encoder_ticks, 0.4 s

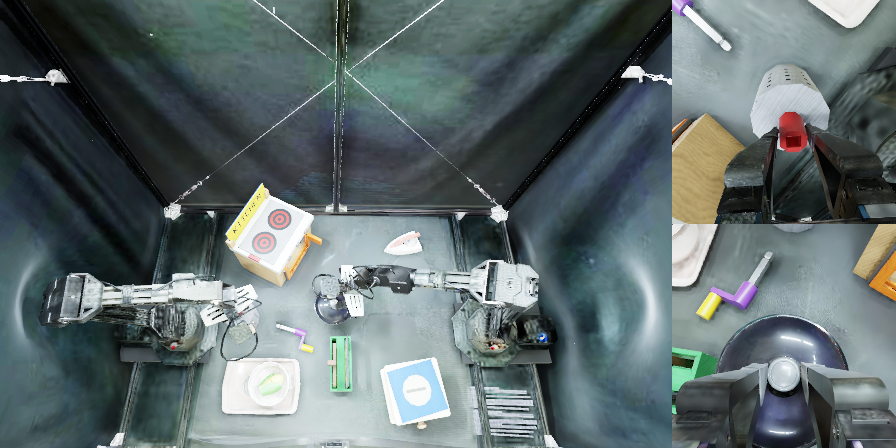R joints -16 10 20 31 31 -48, 74 5 96, -12 55 -83, 98 18 -2, 25. L joints 9 -30 49 0 70 67, 39 290 122, 0 0 -100, -53 85 0, 26. Camera -219 12 1231, 44 -1 -90, 1 -100 1
1865,2160,2280,2398,2399,1507,25,2150,1708,2604,2053,2850,2805,26

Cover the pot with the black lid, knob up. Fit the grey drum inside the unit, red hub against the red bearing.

1996,2309,1993,2225,2467,1765,0,2150,1708,2604,2053,2850,2805,0
